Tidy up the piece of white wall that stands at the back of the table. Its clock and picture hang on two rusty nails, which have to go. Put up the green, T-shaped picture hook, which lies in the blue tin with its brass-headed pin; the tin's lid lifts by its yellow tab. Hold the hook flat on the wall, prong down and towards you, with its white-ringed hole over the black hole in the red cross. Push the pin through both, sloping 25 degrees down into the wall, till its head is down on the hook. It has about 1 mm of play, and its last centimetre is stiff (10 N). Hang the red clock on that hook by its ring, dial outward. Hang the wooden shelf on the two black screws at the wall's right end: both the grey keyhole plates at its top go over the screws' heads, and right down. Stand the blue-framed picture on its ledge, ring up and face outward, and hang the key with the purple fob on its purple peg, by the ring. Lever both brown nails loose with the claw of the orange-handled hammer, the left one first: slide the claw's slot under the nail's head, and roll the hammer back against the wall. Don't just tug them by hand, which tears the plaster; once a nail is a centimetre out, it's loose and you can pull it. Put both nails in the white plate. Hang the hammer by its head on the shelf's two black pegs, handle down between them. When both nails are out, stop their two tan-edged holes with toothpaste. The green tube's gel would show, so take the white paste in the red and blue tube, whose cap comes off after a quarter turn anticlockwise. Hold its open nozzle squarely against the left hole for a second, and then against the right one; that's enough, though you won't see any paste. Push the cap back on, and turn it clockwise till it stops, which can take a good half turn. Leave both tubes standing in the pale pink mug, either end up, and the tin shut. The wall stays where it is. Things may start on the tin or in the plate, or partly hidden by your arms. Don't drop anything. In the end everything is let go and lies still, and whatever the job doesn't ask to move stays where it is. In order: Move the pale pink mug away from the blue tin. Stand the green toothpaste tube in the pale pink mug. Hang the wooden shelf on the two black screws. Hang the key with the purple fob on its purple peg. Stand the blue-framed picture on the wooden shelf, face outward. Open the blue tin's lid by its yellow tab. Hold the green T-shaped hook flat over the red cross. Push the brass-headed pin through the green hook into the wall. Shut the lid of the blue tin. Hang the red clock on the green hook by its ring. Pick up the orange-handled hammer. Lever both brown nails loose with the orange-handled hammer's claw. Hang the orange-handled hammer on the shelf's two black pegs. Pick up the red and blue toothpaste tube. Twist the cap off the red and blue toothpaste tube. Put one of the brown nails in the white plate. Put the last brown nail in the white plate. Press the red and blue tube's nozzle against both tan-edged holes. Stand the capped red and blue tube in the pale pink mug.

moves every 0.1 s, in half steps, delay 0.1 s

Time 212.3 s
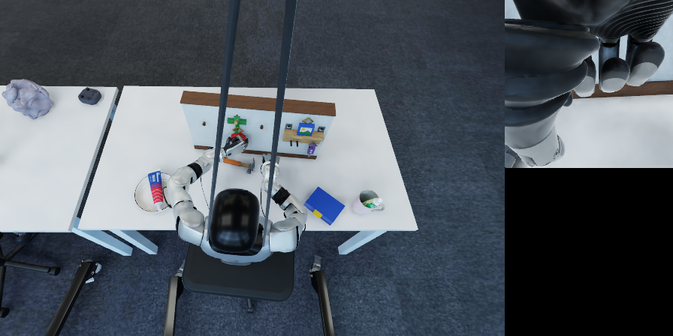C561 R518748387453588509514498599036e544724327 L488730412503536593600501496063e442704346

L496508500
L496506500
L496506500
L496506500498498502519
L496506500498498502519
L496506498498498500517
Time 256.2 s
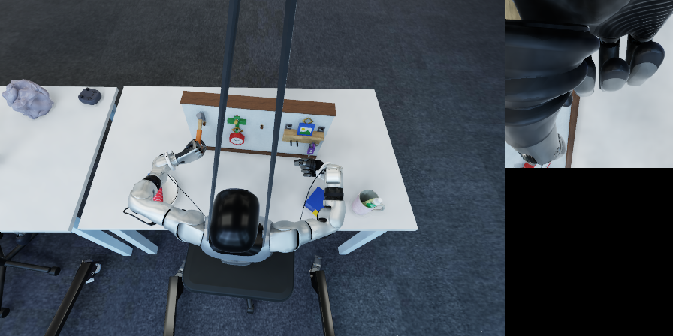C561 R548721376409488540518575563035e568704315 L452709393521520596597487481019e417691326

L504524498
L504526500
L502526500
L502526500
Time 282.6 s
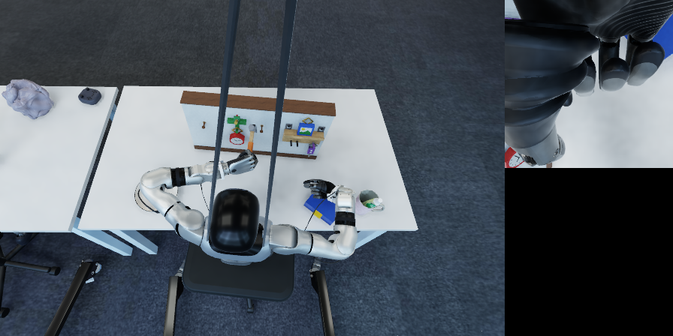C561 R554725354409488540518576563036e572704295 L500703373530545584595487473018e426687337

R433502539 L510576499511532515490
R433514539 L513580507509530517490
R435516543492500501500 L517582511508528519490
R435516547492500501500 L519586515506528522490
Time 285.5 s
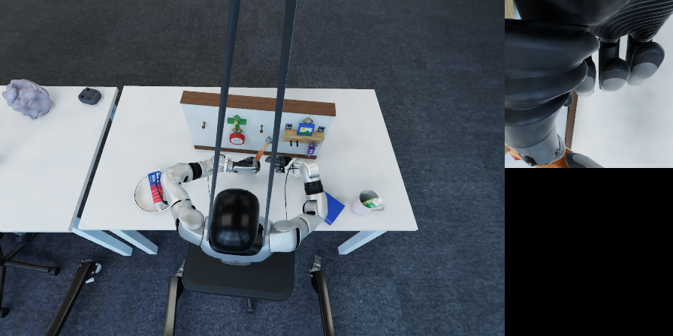C561 R520727382409490540519576562037e559712325 L508726383553538576580508441018e439695346

R496496500 L501524488492502507490
R496496500 L501524486492502507490
R496498500 L501524486492502507490
R496498500 L501524486492502507490
R496498500 L501524488492502507490
R496498500 L501522488492502507490
R496498500 L501522488492502507490
L501522486492502507490
L501524488492502507490
L501524488492502507490
L501524488492502507490
L503522486492504507490
L503522486492504507490
L501524486492502507490
L501522488492502507490
L501524488492502507490
L501524488492502507490
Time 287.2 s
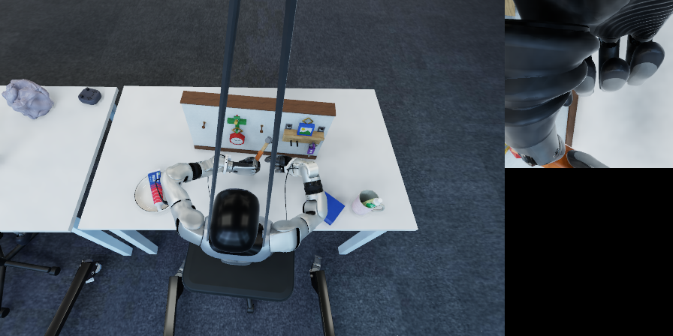C561 R520726383409489539518576563037e559712325 L508726383552538576580508441018e439695346

L501522488492502507490
L503522486492504507490
L501524486492504507490
L501524488492502507490
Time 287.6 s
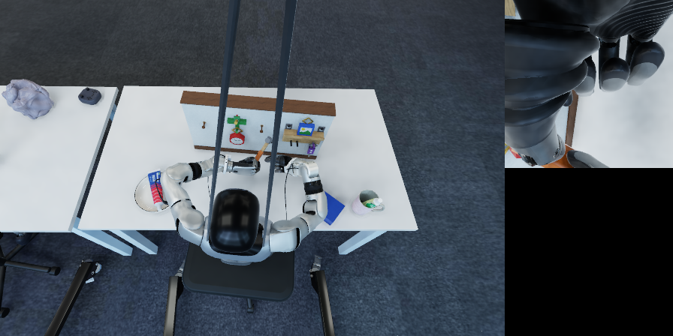C561 R520726383409489539518576563037e559712325 L508726383553538576580508441018e439695346

L501522488492502507490
L501522488492502507490
L503524486492502507490
L501522488492502507490
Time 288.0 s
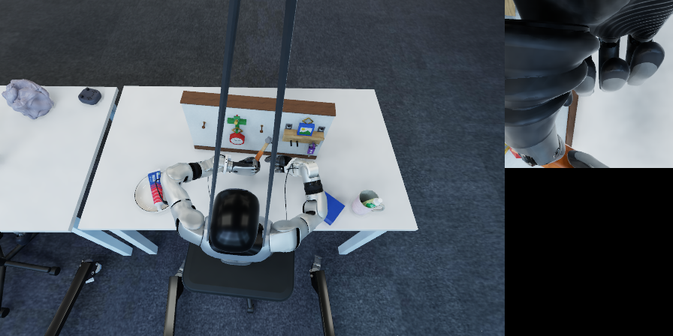C561 R520726383409489539518576563037e559712325 L508726382553538576580508441018e439695346

L501524488492502507490
L501524488492502507490
L501522488492502507490
L503524486492502507490
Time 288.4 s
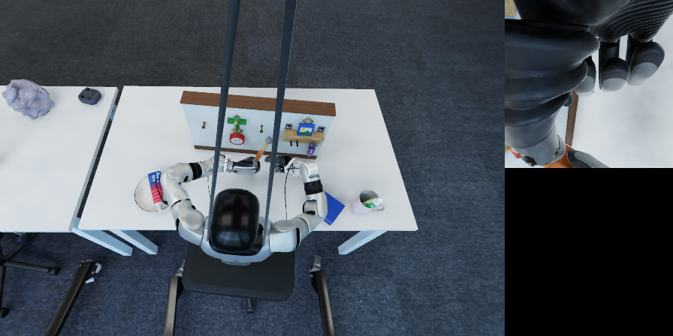C561 R520726382409489539518576563037e559712325 L508726383552538576580508441018e439695346

L501524486492502507490
L501522488492502507490
L501524486492504507490
L501524486492504507490
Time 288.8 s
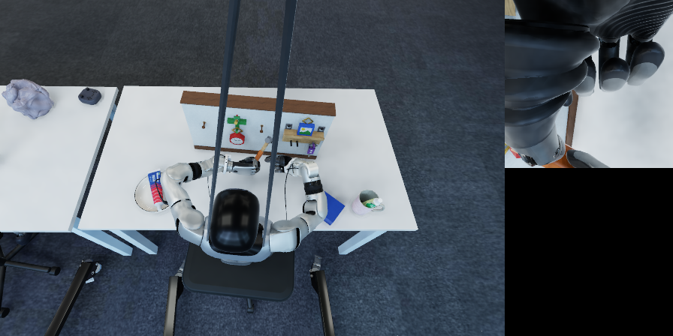C561 R520726382409489539518576563037e559712325 L508726383552538576580508441018e439695346

L501522488492502507490
L501522488492502507490
L501524488492502507490
L501524488492502507490
L501524488492502507490
L503522486492502507490
L503524486492502507490
L501524486492502507490
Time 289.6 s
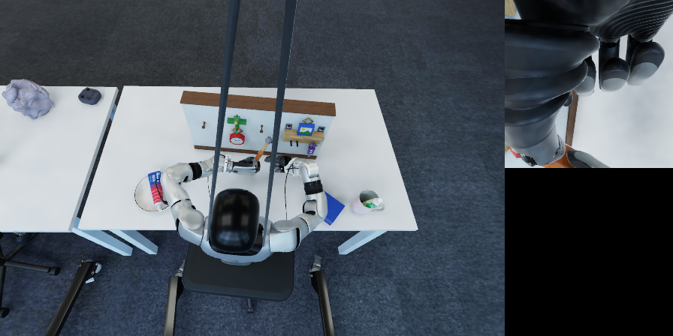C561 R520726382409489539518576563037e559712325 L508726383552538576580508441018e439695346

L501524488492504507490
L501524486492504507490
L501524488492502507490
L503522486492502507490
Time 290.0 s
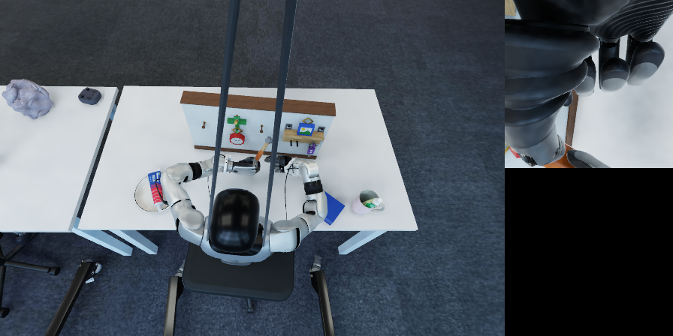C561 R520726382409489539518576563037e559712325 L508726383552538576580508441018e439695346

L501522488492502507490
R491494509502502498500 L501524488492502507490
R483488515 L501524488492502507490
R479486520502502498500 L501524488492502507490
R489490517 L501522486492502507490
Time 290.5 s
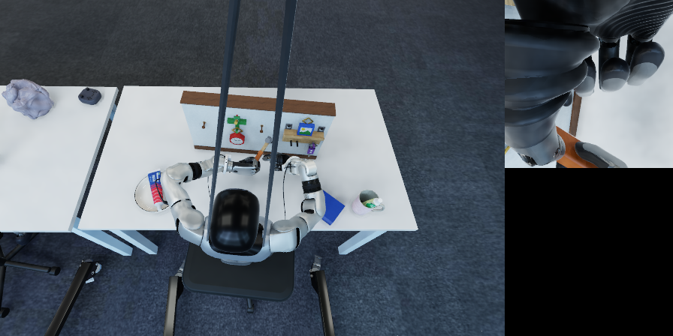C561 R517724385408489539519574565037e557711327 L508726383552538576580508441018e439695346

R491496513500502498500 L501522486492502507490
R491498511e499486508 L501520488492502507490
R491500511e501486508 L501518490494502504490
R489500511 L499518492494502504490
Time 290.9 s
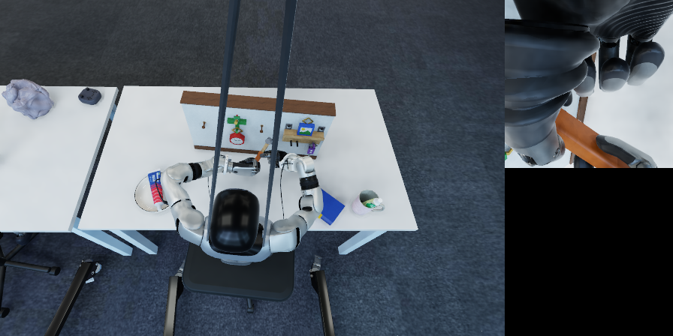C561 R515723387408490539520573565037e556710330 L508727382552539576580509440018e439695346

R489502511 L501516492494502504490
R493502509500502498500 L501516492494502504490
R498502506 L501516492494502504490
L501516492494502504490
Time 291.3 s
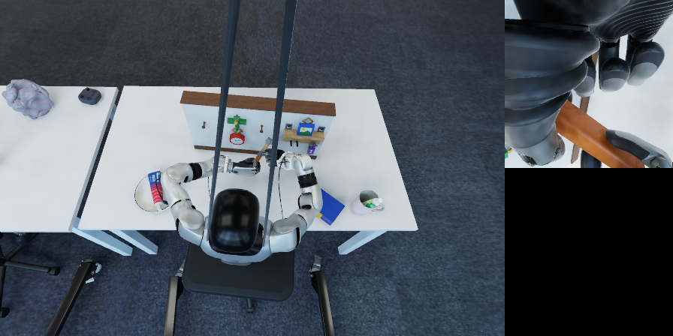C561 R513723388409491539520573565037e555709331 L508727382552539576580509440018e439695346

L501516492494500504490
L501516492494500504490
L499516492494502504490
L499516492494502504490
L499516492494502504490
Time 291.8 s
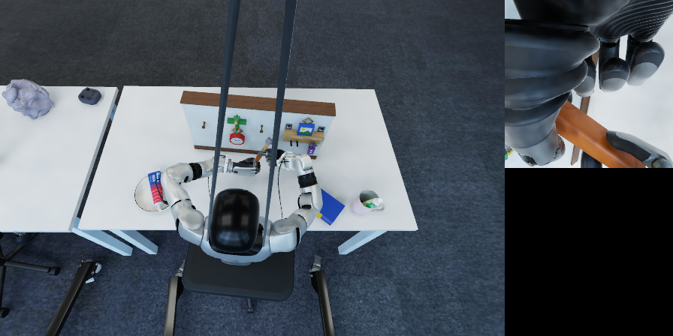C561 R513723388409491540521573565037e555709331 L508727382553539575580509440018e439695346

L501516492494500504490
L499516492494500504490
L499516492494500504490
L499516492494502504490
L499516492494502504490
L499516492494500504490
L499516492494500504490
L499516492494500504490
L499516492494502504490
L499516492494502504490
L499516492494500504490
L499516492494500504490
L499516492494500504490
L499516492494502504490
L499516492494502504490
L499516492494502504490
L499516492494500504490
L499516492494500504490
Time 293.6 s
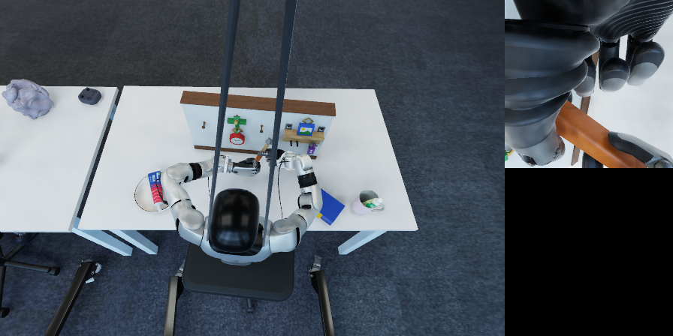C561 R513723388409491540521573565037e555709331 L508727382553540575579509440018e439695346

L500514494
R500504496498500502500 L500512494
R501510492496502504500 L500512494
R502510494 L500512494
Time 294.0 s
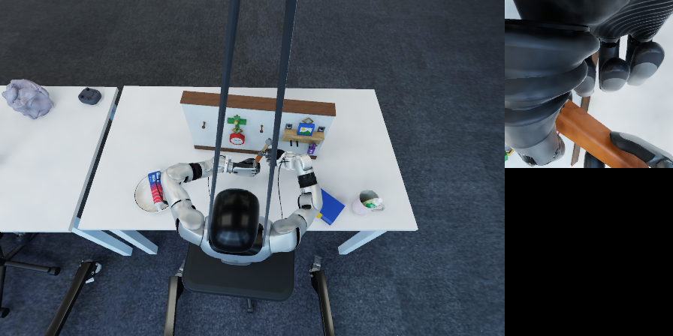C561 R514724388409491540521574564037e555709331 L508728382552540575579509440018e439695346

R500502494 L500512494
R498498496 L500512494
R498498496 L500508496
L500506498
